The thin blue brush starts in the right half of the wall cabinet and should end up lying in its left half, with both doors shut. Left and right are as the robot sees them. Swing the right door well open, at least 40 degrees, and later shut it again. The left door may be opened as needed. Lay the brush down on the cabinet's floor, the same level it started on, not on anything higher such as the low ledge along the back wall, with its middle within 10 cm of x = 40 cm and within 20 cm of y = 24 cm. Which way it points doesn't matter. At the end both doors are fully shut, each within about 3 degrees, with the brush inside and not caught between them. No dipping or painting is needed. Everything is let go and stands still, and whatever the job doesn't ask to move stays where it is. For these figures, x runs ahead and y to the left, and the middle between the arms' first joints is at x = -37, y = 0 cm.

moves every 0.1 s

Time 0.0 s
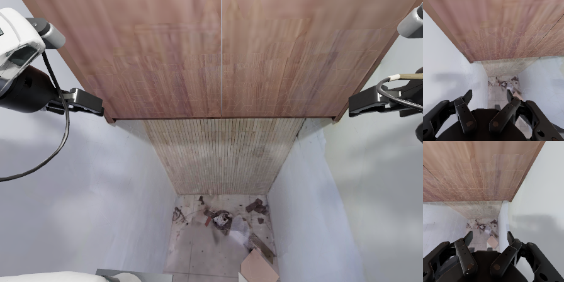C553 R576570319506587550600498492089e550525168 L423573330504587548599502490089e431523180

L510507509497503497460
L519514519494506495460
L525518527492508494460
L515510520495505496460
L515508515496504495460
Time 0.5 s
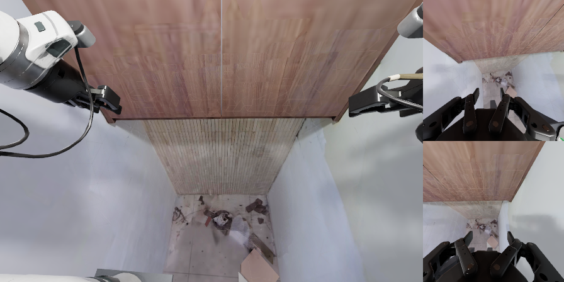C553 R576570319506587550600498492089e550525168 L431579338514591539598493481054e425511193

L518511516495506494460
L525518524492508493460
L516511521495505496460
L515508517497505495469
L520510514497506493478
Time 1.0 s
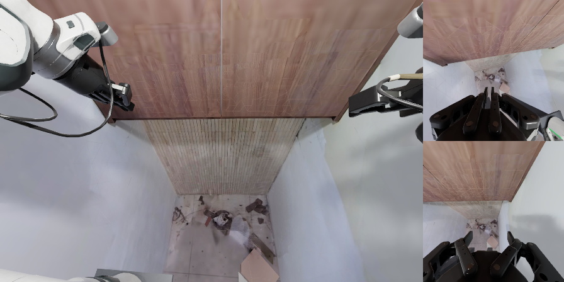C553 R576570319506587550600498492089e550525168 L441585346526592529594482472008e421502209

L527517521494508491487
L518512519496505495500
L518508514499505493500
L523509510500506490500
L529516515499507488500
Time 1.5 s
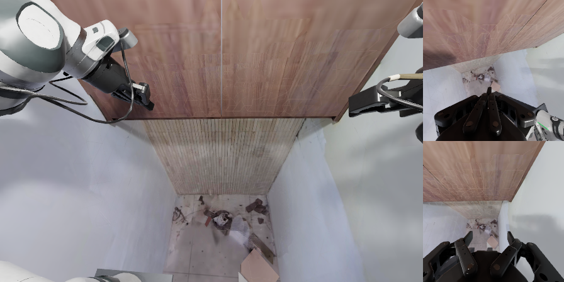C553 R576570319506587550600498492089e550525168 L453592354542589520587467463000e419498225

L530517519500507488500
L531513515502507486500
L524509509502505488500
L525510509503505488500
L530510510504506486500
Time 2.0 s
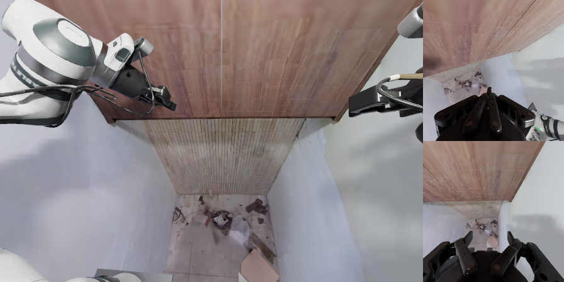C553 R576570319506587550600498492089e550525168 L468598359562577516573451453000e420496240

L523510508504505489500
L522511507505504489500
L528507506506505485500
L521508504504504488500
L519514508505503490500
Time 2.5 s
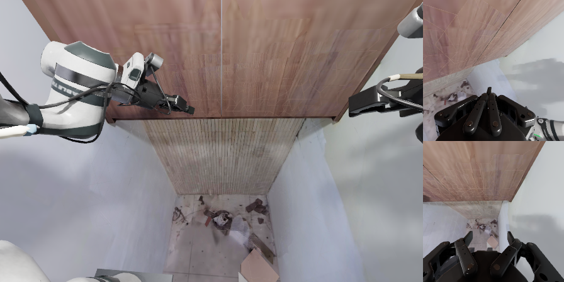C553 R576570319506587550600498492089e550525168 L480604362578561516557441443000e426497253

L525509508508503487500
L520513505506502489500
L519519507506501492500
L522512510510501489500
L519516507508501490500
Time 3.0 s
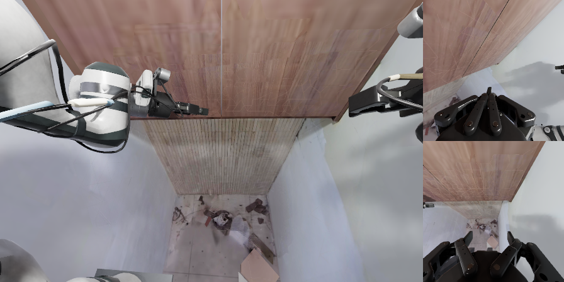C553 R576570319506587550600498492089e550525168 L492611364589542519543439433000e434500264

L517524509509500492500
L518518513512499491500
L515520509510498492500
L514526508510498494500
L513522513513497493500
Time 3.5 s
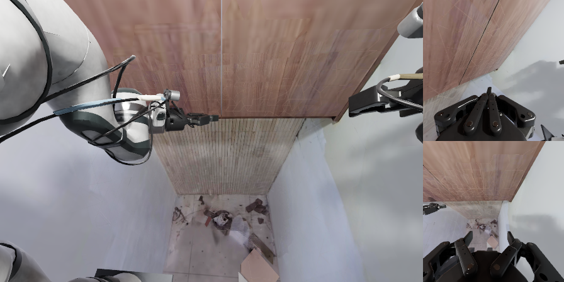C553 R576570319506587550600498492089e550525168 L500621369593526527537447423000e444507279

L511523509511497494500
L510527510511496495500
L510523513514494495500
L507522509511494496500
L508527509510495496500
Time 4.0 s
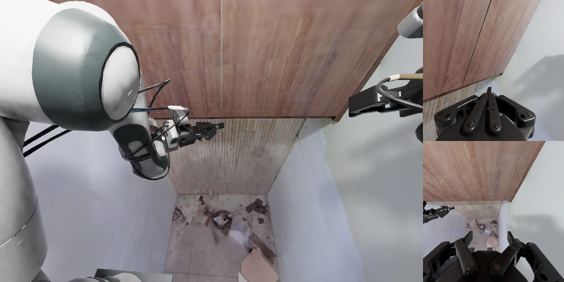C553 R576570319506587550600498492089e550525168 L505635373592511538539461417000e452520294

L508523514513494496500
L505521511510495497500
L506525510510495497500
L507519515513494496500
L509527516514493495500
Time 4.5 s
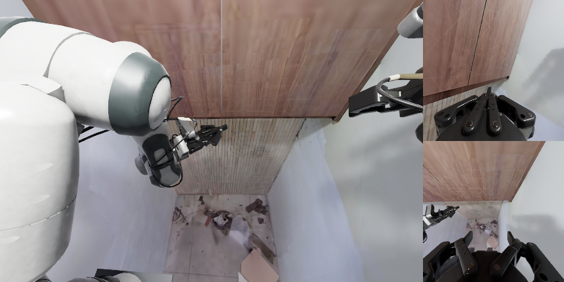C553 R576570319506587550600498492089e550525168 L508646379588496548546476414000e457535304

L509529516513494495500e519550521
L507516520511495496500e519540512
L509512519509496496500
L507509518507497497500
L502504519505497497500
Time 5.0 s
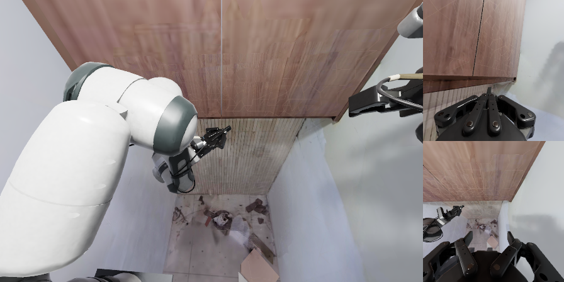C553 R576570319506587550600498492089e550525168 L512654388583481553551487415000e463554311

L500500514503498498500e506511501
L502499510e509509498
L504501507502500499500
L503500509502499498500
L499500508
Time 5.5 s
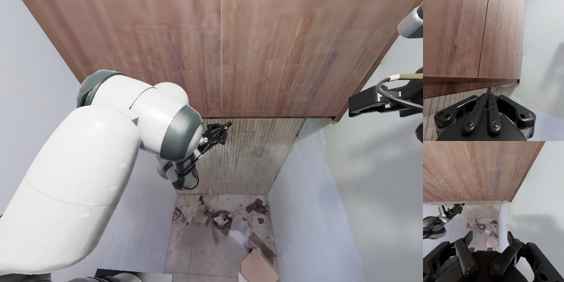C553 R576570319506587550600498492089e550525168 L513654393581477554553489416000e465558311

L500500506
L502499507502500499500
L502500508
L501502507502499499500
L500501503
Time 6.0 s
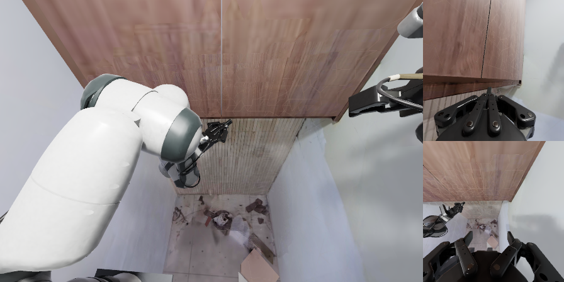C553 R576570319506587550600498492089e550525168 L514654396581475554553490416000e464561312

L500499501
hold
hold
L499493502
L498487504
L498484503
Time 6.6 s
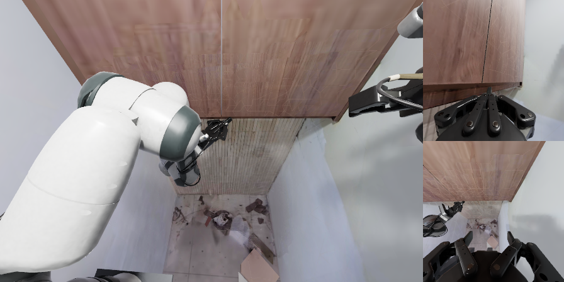C553 R576570319506587550600498492089e550525168 L513650397580474554553491416000e464559312

L499488500
L500492500
L501495500
L501495500
L500494500
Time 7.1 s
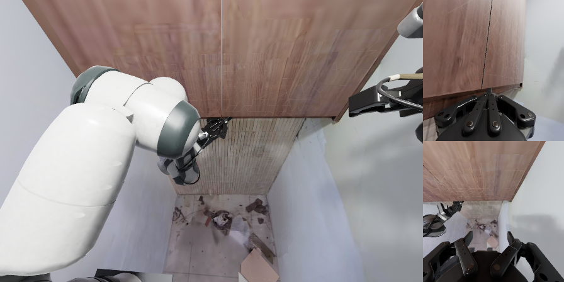C553 R576570319506587550600498492089e550525168 L513648397580475554554491416000e464556311

L501494500
L501494501
L501494501
L501494501
L501494501
L501494501
L501494500
L501494500
L500494497
L500494494
L500494486
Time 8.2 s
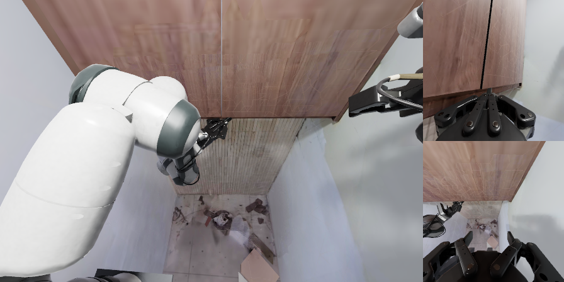C553 R576570319506587550600498492089e550525168 L513648395581476554553490416000e464555310

L500494481
L501494473
L502494468
L503494467
L503494471e511493491
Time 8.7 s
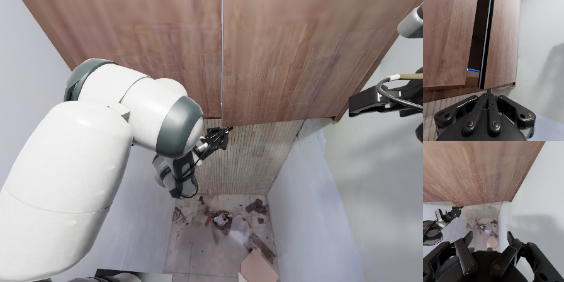C553 R576570319506587550600498492089e550525168 L514648381581476554553490416000e466551308

L503494479e512495492
L502494488
L502494490
L502494491
L502494490
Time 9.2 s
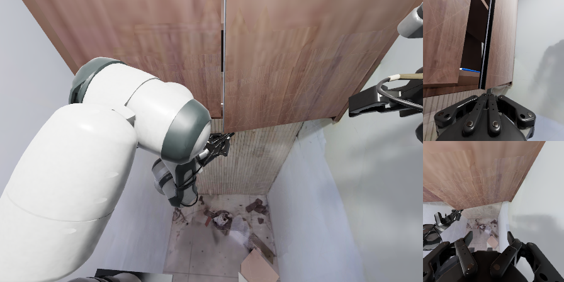C553 R576570319506587550600498492089e550525168 L515648374581476554553490416000e469550306

L502494490e508498494
L502494493e509499494
L501494493
L501494493
L501494494
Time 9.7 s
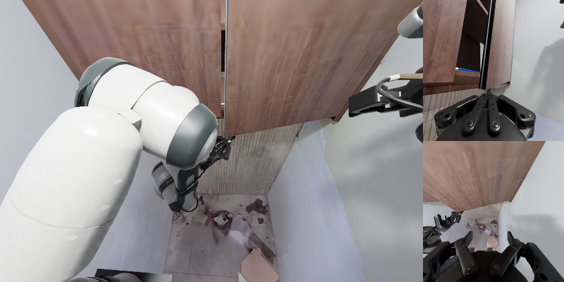C553 R576570319506587550600498492089e550525168 L515648370581476554553490416000e472550304

L500494497
L500494499
L500494501
L500494501
L500494501
L500494501
L500494501
L500494501
R505500495 L500502501
R509499491499500501500 L500509501
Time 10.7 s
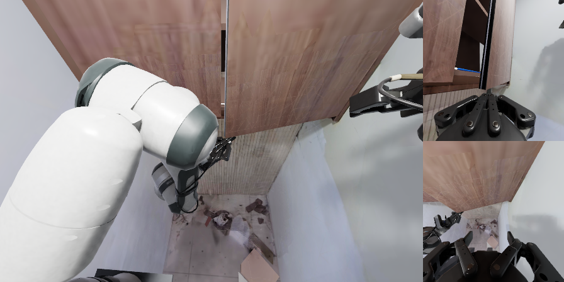C553 R577570318506587549600498492089e550526168 L515648370581475554553490416000e472550304

R513499487 L498514503500502500500
R512499487 L496520504498504502500
R511499488499499500500 L489519516496509505500
R511500488 L483518525495512506500
R508500493 L485515522495509505500e500514505
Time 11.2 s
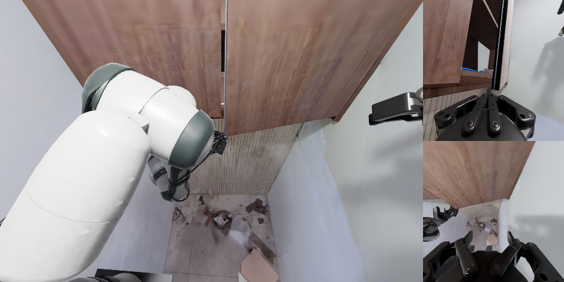C553 R582569312505587548600499492089e548529165 L511648378587476543542489410000e471553306

R508500492499500501500 L490507513493508507500e504500498
R508500490 L496500505491509509500
R511498488 L495486504490508512500
R510498489499499500500 L493482498490505513500
R506500494 L498492484490505513500
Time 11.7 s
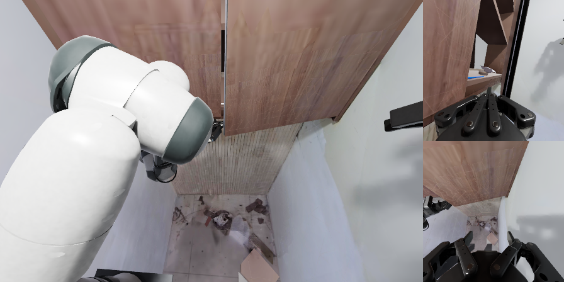C553 R586569308504588547600500492089e547532164 L510638381593489534532482407000e470543302

R502500499 L503500483490505512500
R500501501 L500507484491503510500
L498508483492502509500
L499508476493501510500
L502507473492502510500
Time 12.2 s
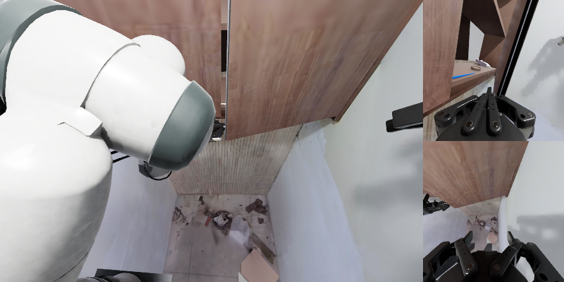C553 R587569308503588547600500493089e548531164 L512633370596507527528472408000e471528290

L504506468493502509500
L505506466494503508500
L501509477496501506500e493486488
L503508477496502506500e491485488
L504508474496503508500
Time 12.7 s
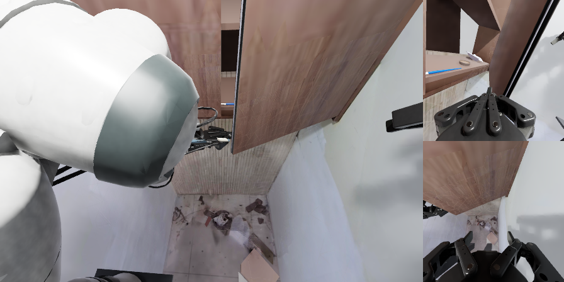C553 R587569308503588547600500493089e548531164 L517630356597515522525467409000e467518281

L504508476496503507500
L505506477497503507500
L507507473496505508500
L506507476496505508500
L509504474496506508500
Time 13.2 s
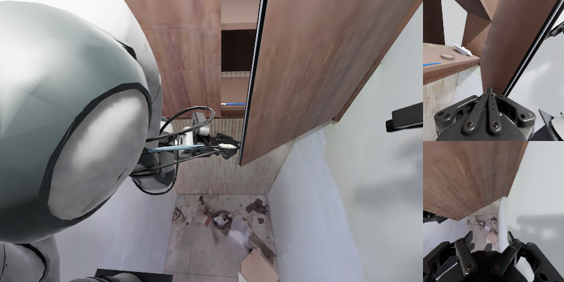C553 R587569308503588547600500493089e548531164 L523627342597522512520462410000e461509271

Re505501499 L508507474496507509500
Re505502499 L508506476497506509500
L510503476497506508500
L511506474497507509500
L508507482498506508500
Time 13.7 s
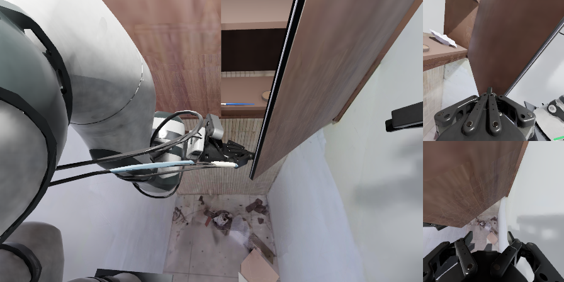C553 R587569308503588547600500493089e549531164 L530624328595530498511458410000e455504264

L510506483499506508500
L510508482499507509500
L515507480499508510500
L516507483499507509500
L513509486500507508500
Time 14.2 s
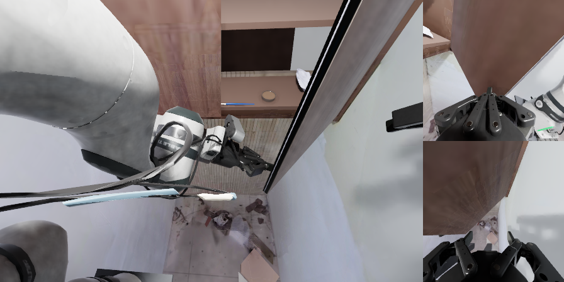C553 R587569308503588547600500493089e549532163 L538622318592537485503456410000e452501260

L511510489501506508500
L510509491500506508500
L508508492500505508500
L504509497501503506500
L502510500502501505500
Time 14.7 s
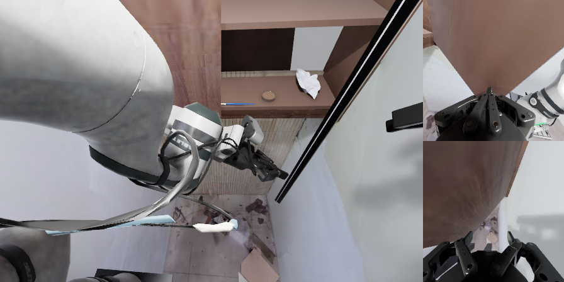C553 R587569308503588547600500493089e549532163 L545622311587543475497455411000e453501258

L501510499502501505500
L502510499502502505500
L501509501501501505500
L500510502501501505500
L501511501502502505500
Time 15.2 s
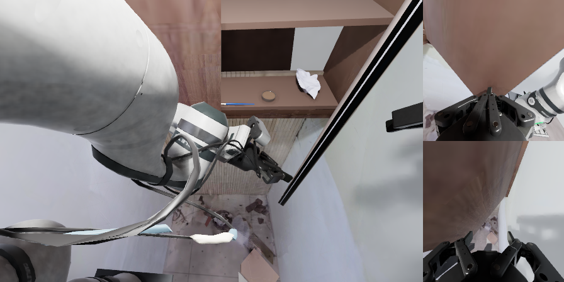C553 R587569308503588547600500493089e549532163 L548621308585545472495454411000e453501258

L502510500502502505500
L501510501501501504500
L498511504501500504500
L496511506502500504500
L496511506502500503500
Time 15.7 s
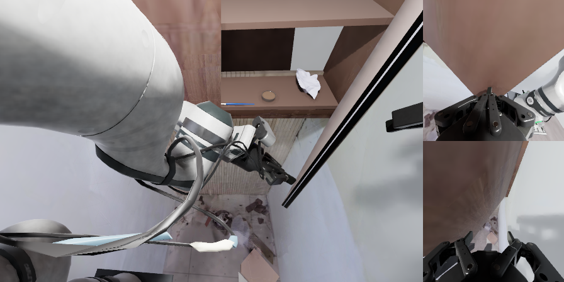C553 R587569308503588547600500493089e549532163 L549621307583546470493454412000e454501258

L497511506502499503500
L496511506502499503500
L499507504
L500503502
L499503501
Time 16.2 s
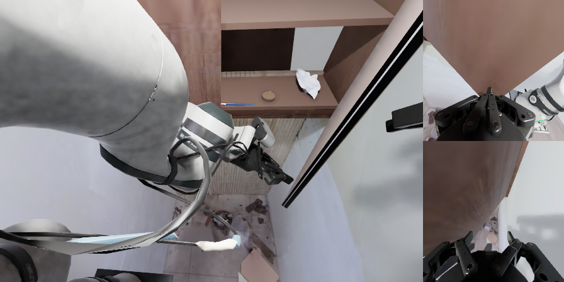C553 R587569308503588547600500493089e549532163 L548624308582548471495455411000e455502258

hold
hold
hold
hold
L502495513505500506521
L503489527510501511521
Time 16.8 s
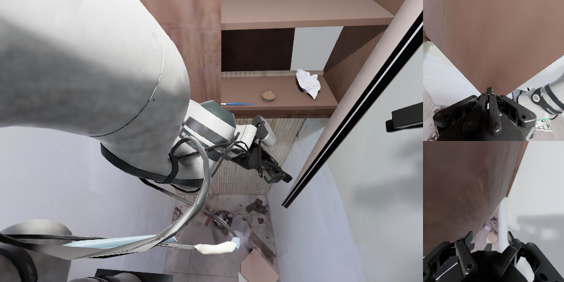C553 R587569308503588547600500493089e549532163 L549623312580554474497460408008e455502257

L505486523507501509517
L502488521506501509508
L499492525510502512500
L504488523508501509500
L502489521506501509500
